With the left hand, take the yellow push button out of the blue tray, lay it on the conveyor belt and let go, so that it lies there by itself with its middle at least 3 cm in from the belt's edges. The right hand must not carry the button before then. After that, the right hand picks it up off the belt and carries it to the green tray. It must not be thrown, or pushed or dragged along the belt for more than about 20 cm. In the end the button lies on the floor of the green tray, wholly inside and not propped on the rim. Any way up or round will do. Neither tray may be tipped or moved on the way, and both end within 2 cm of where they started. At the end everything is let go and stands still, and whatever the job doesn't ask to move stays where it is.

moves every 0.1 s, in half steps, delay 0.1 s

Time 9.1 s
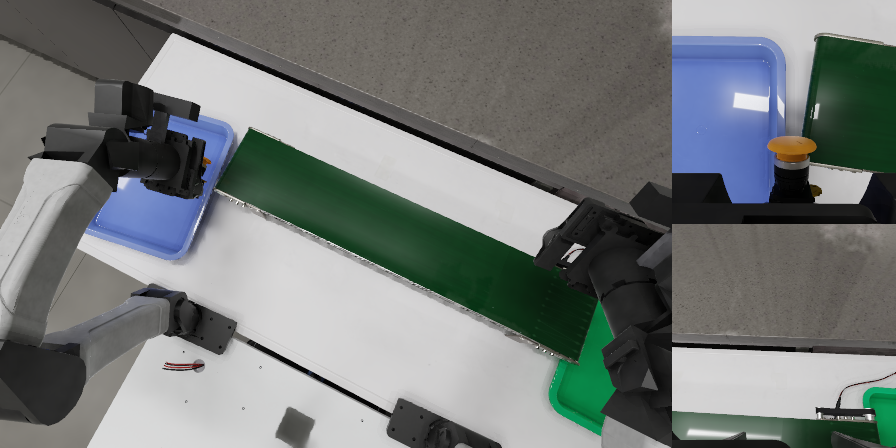C577 R579622276527567569592502461074 L428657309511594531596498472034

L495492503504498505490
L496494502
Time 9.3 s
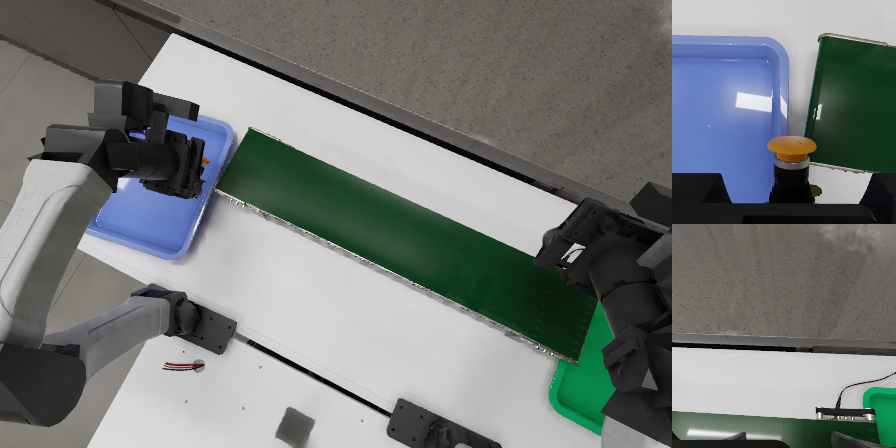C577 R579622276527567569592502461074 L427656309510594532596499473034

L498496501
hold
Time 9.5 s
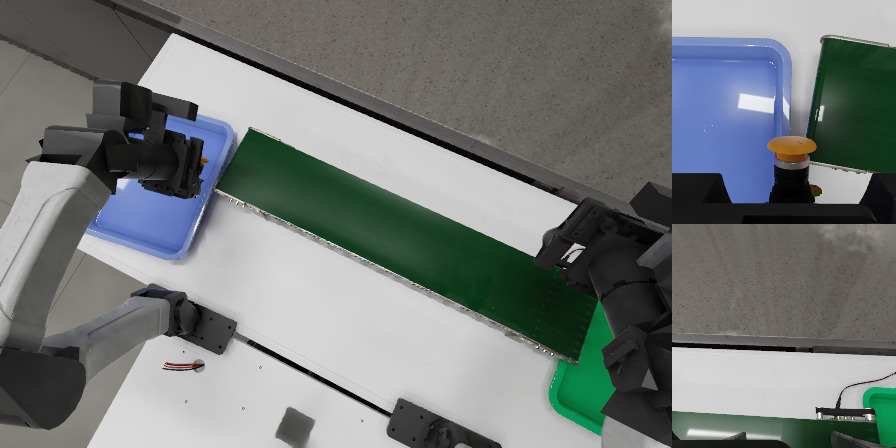C577 R579622276527567569592502461074 L427656309509594533596500473034

hold
hold
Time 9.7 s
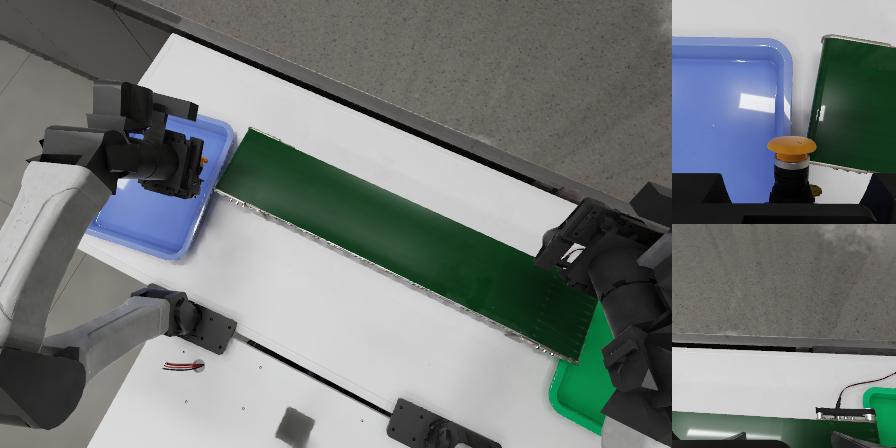C577 R579622276527567569592502461074 L427656309509594533596501473034

L525498497499502498490
L547498491499506498490
L591496480499508498490
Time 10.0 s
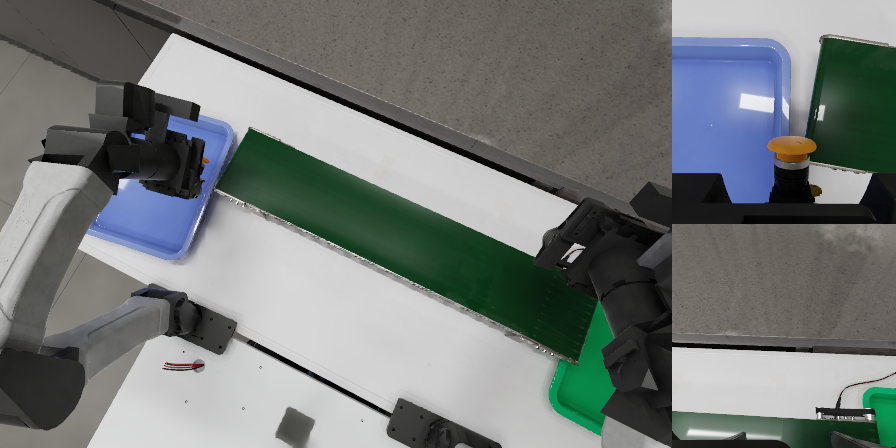C577 R579622276527567569592502461074 L430656308510594533596500471034

L617496474500506500490
L639494470500502500490
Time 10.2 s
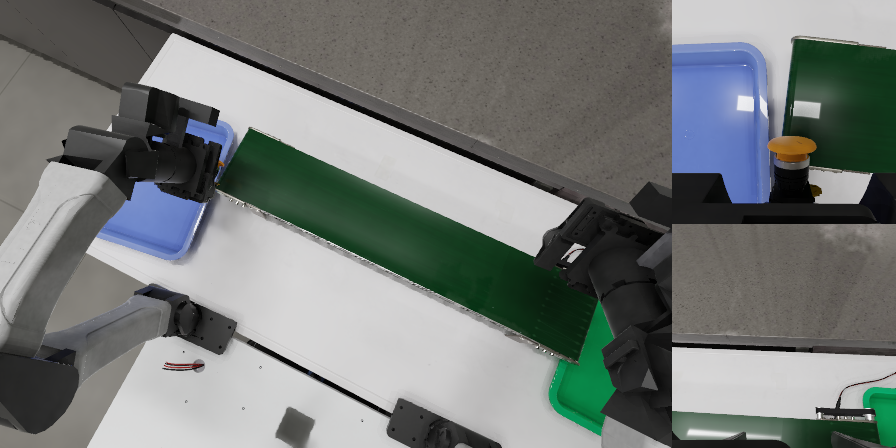C577 R579622276527567569592502461074 L437656306511594532594501466034

L644492472499496498490
L644496477500492500490
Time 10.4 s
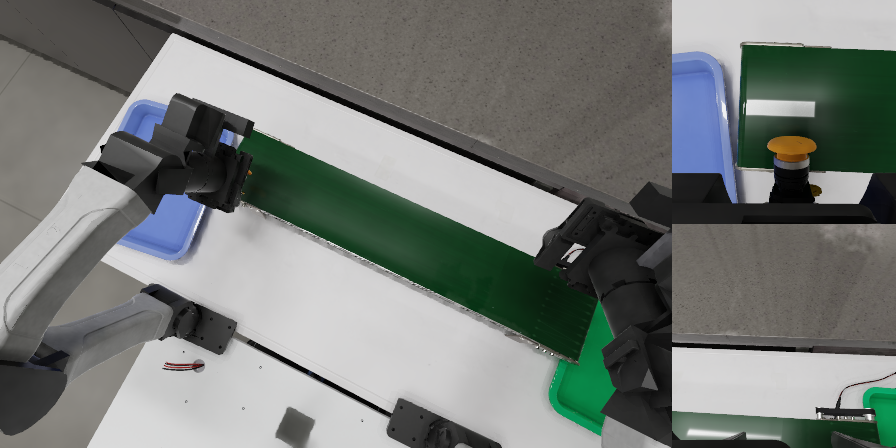C577 R579622276527567569592502461074 L453655302514594532591500459034

L643500475498490501490
L645500474500490500490
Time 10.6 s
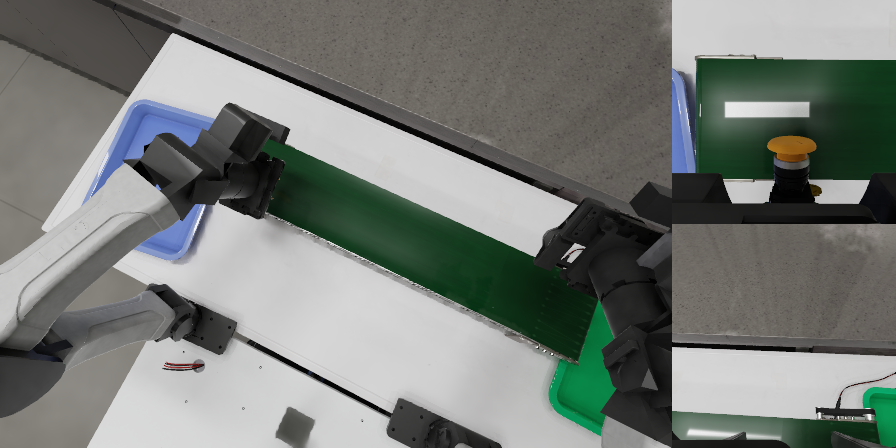C577 R579622276527567569592502461074 L462655300514594531591500458034

L646500476500490500490
L646500476500492500490
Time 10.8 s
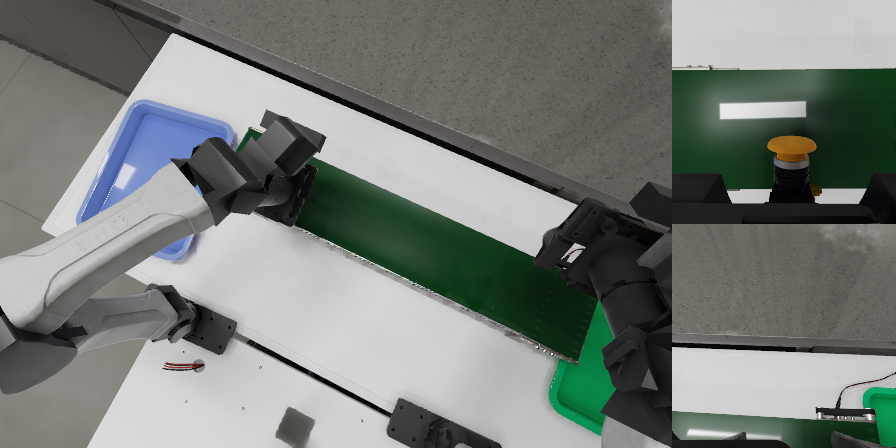C577 R579622276527567569592502461074 L479654297516594531590500456034

L645502474499494503490
L642514471498494505490
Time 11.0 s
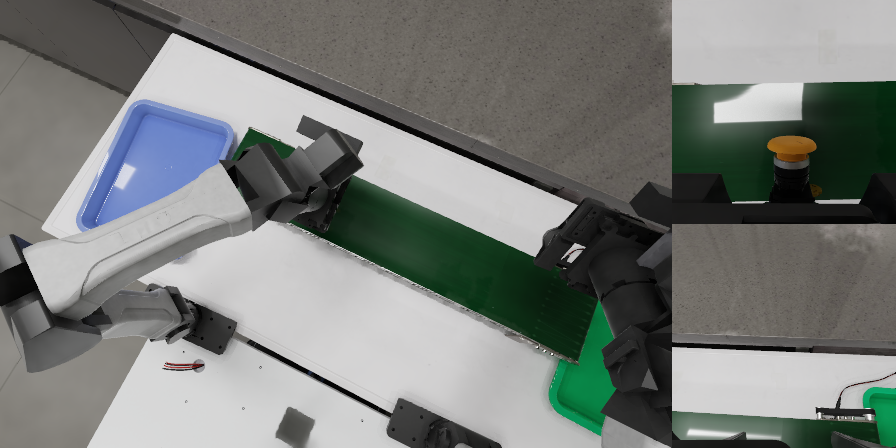C577 R579622276527567569592502461074 L492654294517593532589499455034

L636526469498494505490
L603550474497492508490
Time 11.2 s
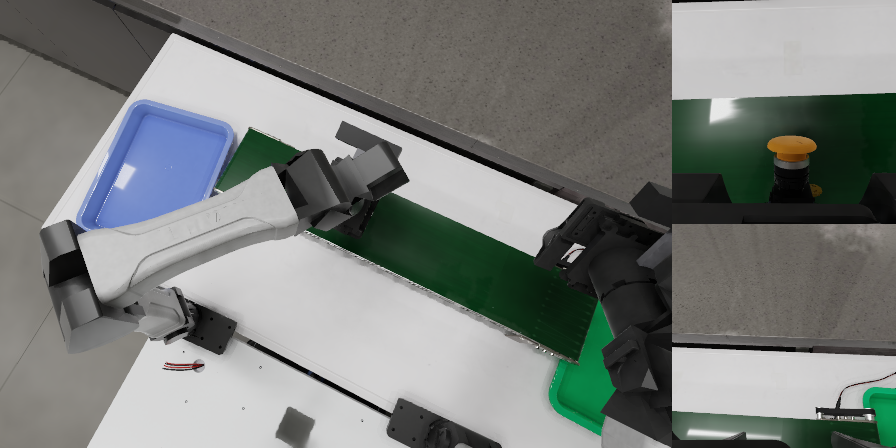C577 R579622276527567569592502461074 L506654292518593532589498454034

L571568481497490508490
L531570491497490508490
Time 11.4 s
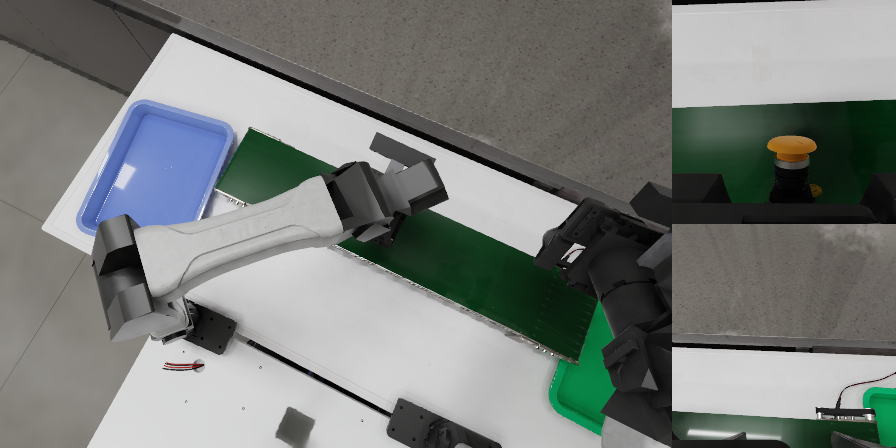C577 R579622276527567569592502461074 L513659288517594531589499454034

L516562501500492504490
L512546505
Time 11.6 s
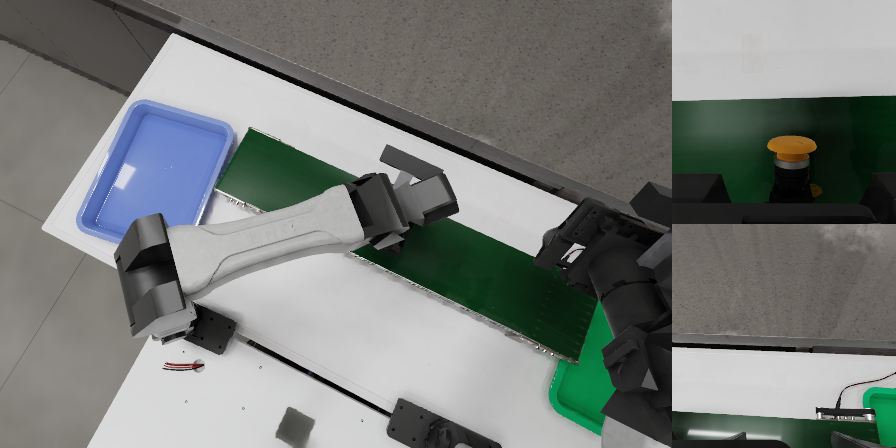C577 R579622276527567569592502461074 L515663288515594531590500456034

L505542506
L503536505
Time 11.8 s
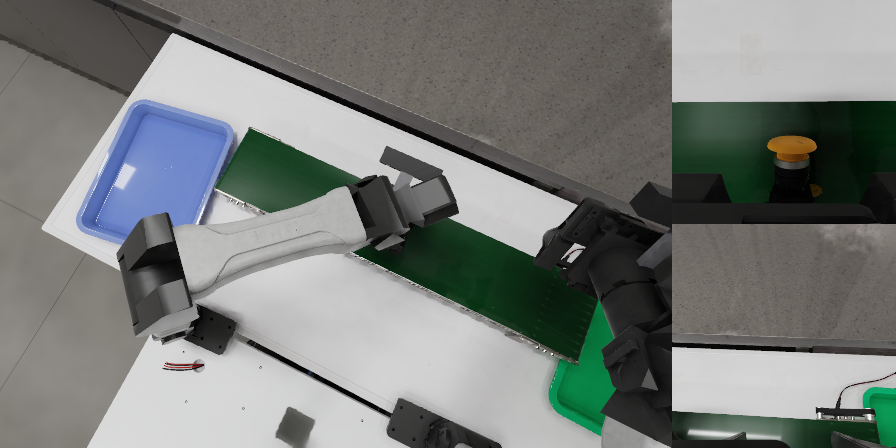C577 R579622276527567569592502461074 L516664288516594532590499457034

L500532504
L497528504498498505490
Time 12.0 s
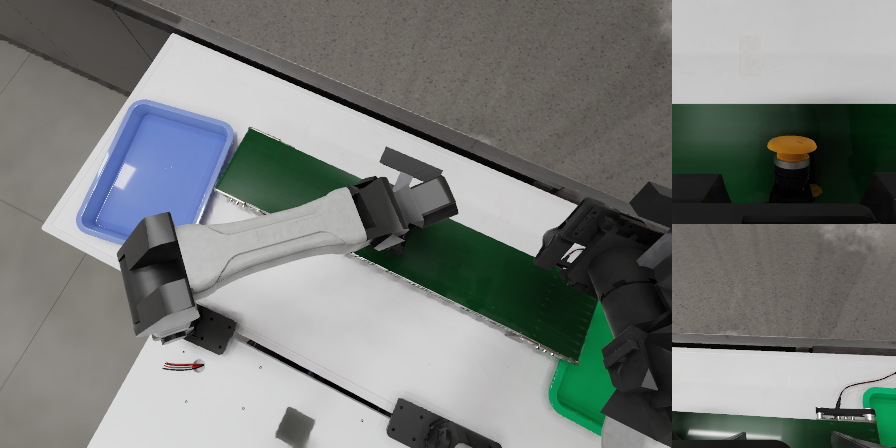C577 R579622276527567569592502461074 L516665289516593532590499457034

L496526502499500507490
L494524501497500508522
